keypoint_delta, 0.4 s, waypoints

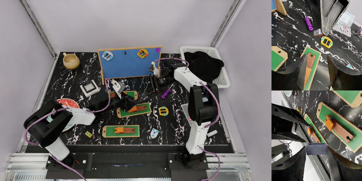R 75 752 451, -84 53 -9, 48 81 33, 38. L 6 756 417, 87 11 47, 48 -35 -81, 38. Camera 889, 2 84 54, 100 -2 0

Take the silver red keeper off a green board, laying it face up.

R501485518491472527473461473 L507481508500478507494481514
